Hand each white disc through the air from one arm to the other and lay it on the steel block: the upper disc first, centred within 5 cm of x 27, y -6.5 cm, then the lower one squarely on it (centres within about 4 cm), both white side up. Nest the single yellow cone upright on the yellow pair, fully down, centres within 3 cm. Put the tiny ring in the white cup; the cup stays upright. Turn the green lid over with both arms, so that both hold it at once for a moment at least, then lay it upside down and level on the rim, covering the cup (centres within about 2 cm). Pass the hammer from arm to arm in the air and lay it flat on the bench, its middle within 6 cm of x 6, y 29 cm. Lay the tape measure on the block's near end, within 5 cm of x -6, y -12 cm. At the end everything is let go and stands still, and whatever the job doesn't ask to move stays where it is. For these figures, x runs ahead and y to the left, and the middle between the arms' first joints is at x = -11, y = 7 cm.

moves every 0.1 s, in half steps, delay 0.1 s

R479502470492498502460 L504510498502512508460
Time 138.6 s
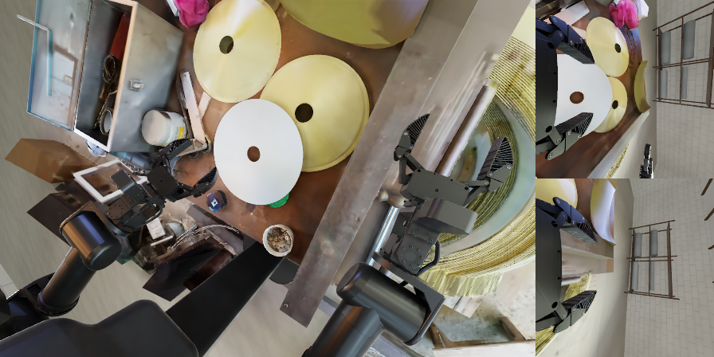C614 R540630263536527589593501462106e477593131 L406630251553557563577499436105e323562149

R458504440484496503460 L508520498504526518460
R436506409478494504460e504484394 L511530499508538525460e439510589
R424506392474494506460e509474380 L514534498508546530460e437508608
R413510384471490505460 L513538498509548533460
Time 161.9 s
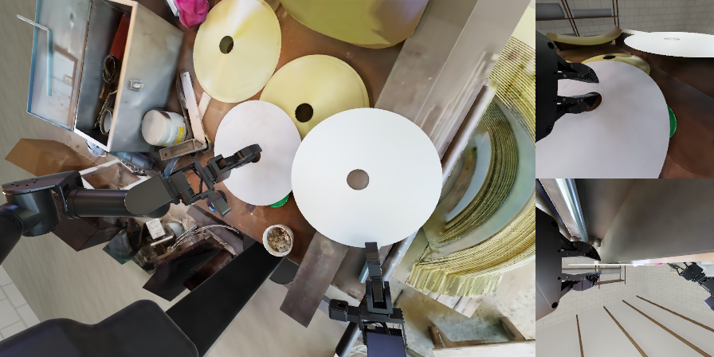C614 R506652194485497599502400498027e509572103 L423671251560568542445573460026e321574214

R495484443 L511512510
R476454454 L509508509
R465436477 L504504505
R461440497 L504500503
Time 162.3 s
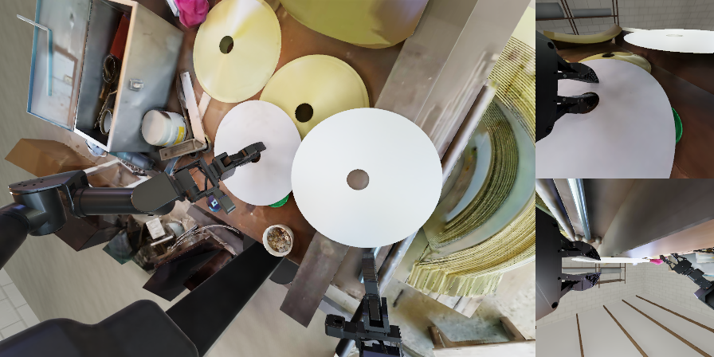C614 R502645186485499599501400499027e511566097 L425673253560568542445573460026e323576214

R477464502
R492490497
R503504496
R503506496
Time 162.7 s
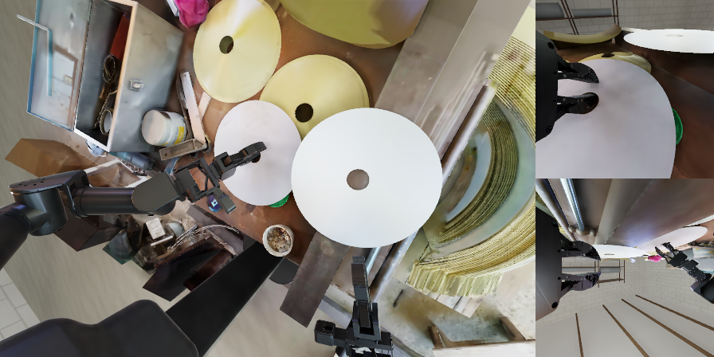C614 R499640187484498599502400498027e513561094 L425673253560568542445573460026e323576215

R505506496
R505504496
R503504496
R503504496
R503506496
R505506496
R503506496
R503504496
R503504496
R503506496 L500500500500500500473
R503506496 L501500502500500500473
R503506496 L500500500500500500478
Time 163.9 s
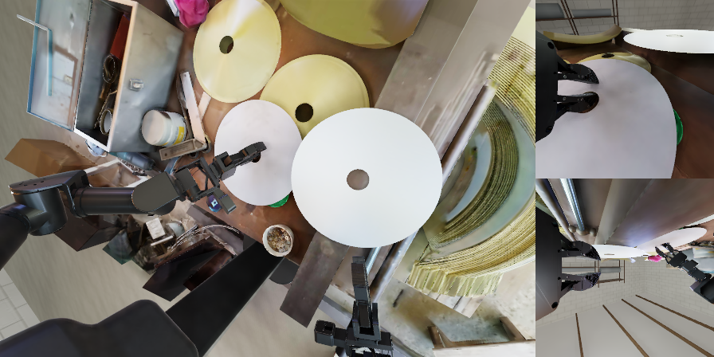C614 R499640187484498599502400498027e513561094 L425673253560568542445573460022e323576215

R503504496 L497502499501500502478
R503504496 L497502499501500502478
R503504496
R503506496
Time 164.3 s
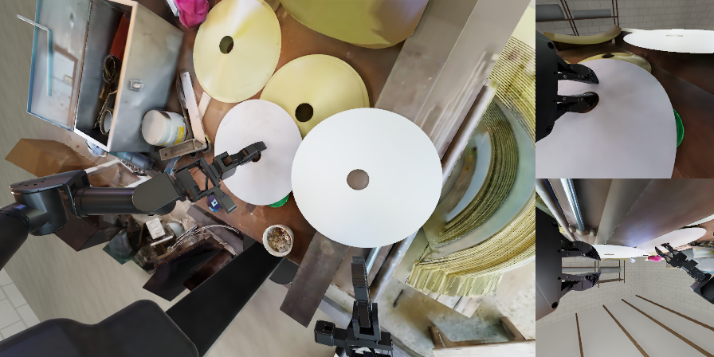C614 R499640187484498599502400498027e513561094 L426673253560568543444573461022e323576215

R503506496
R504504498
R504504498
R504504498
R503502496
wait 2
L497496499
L496490497501500497490
L496482497502500495490
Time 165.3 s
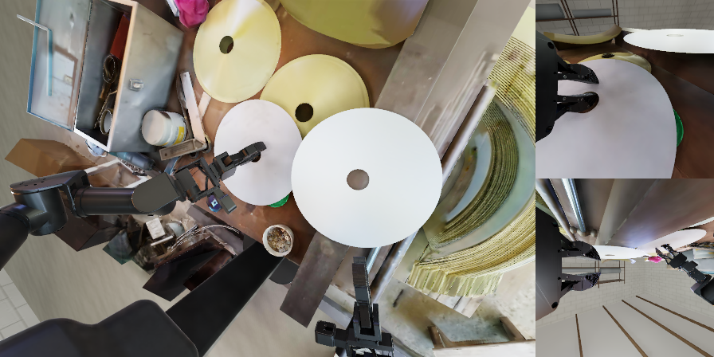C614 R499640187485499599501400499027e513561093 L425673253559568543444573461022e323576215

L497474499504500494490
L488466503504500494480
L479462508505500496482
L463442516500500500484
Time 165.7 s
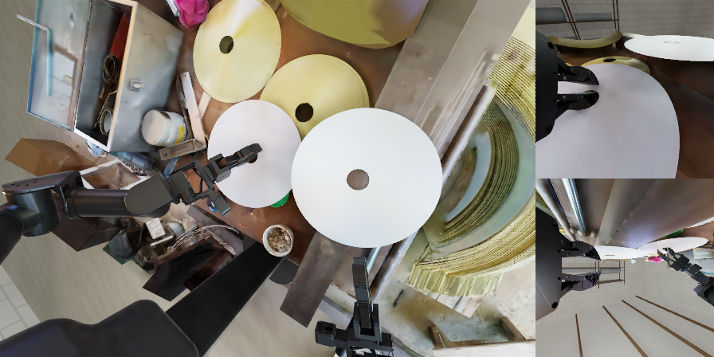C614 R500640187485499599501400499027e513561093 L423669252561566543446575461016e319572215

L456420519497500504484
L474388519499502503484
L499368507
L549384492502506495490
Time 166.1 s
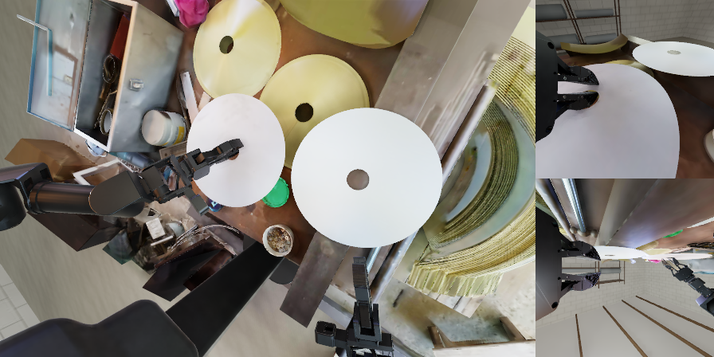C614 R500640187485499599501400499027e513561093 L415653255558570542443572459016e311561220

L584414482503510496490
L619452476502512495490
L635478477503512492490
L641494474502514495490
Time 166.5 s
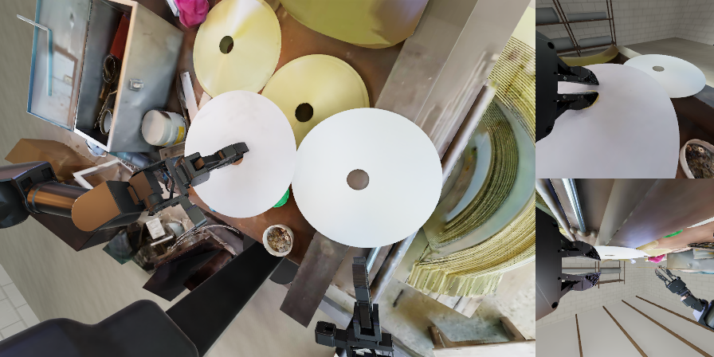C614 R500640187485499599501400499027e513561093 L434640249561570537441572463016e317567221

L637494476503516496490
L639492480504516494490e596574487
L636494479502514495490e602566486
L634496478501512497490
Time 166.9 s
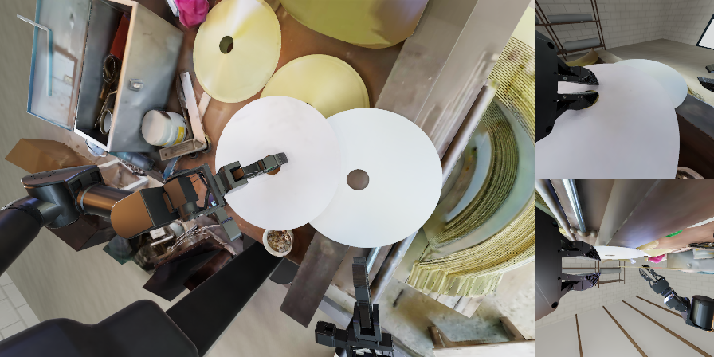C614 R500640187485499599501400499028e513561093 L457642244565569531438572469016e334581219

L636494479503514496490
L638494478505516496490
L634494478503514496490
L612492484503512496490
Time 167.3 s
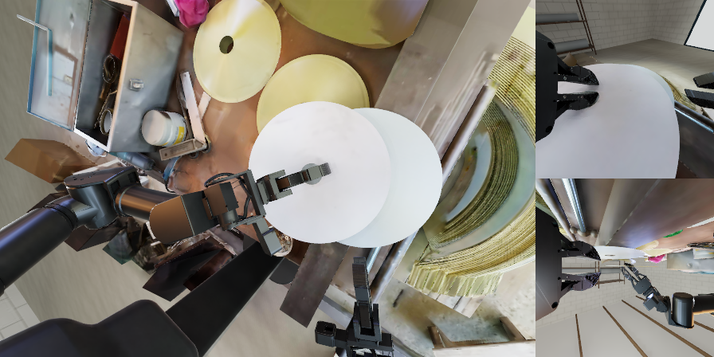C614 R500640187485499599501400499028e513561093 L483643238568569525435572475016e355589219

L589492486503510496490
L547494497
L522490500
L506492504
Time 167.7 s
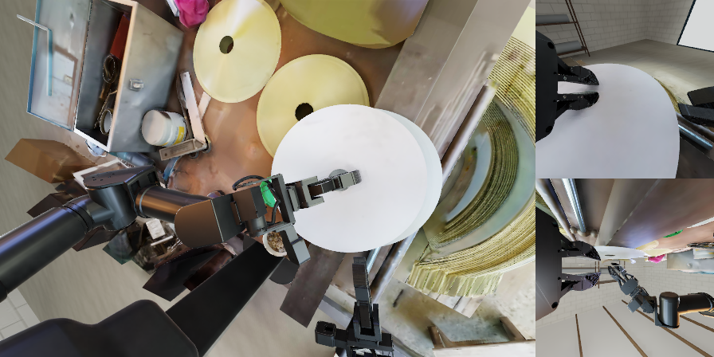C614 R500640187485499599501400499028e513561093 L496643235569569522434572479016e368590219

L508490503
L508490503
L508490503
L508490503
L508490503
L505492502
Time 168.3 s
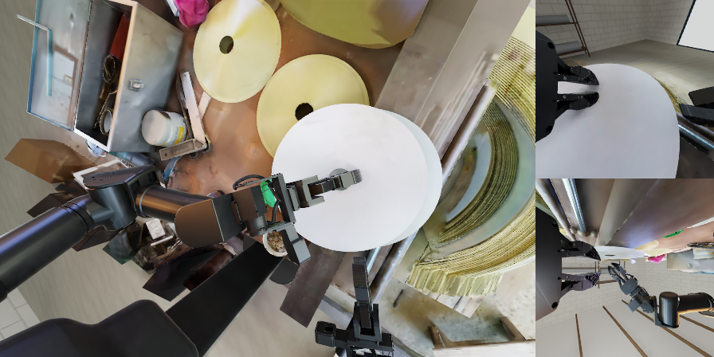C614 R500640187485499599501400499028e513561093 L497643236569569522435573479016e368590219

L503494501
L503496501
L503496501
L503496501
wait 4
R494500516498500501500
R490498529
R490494540
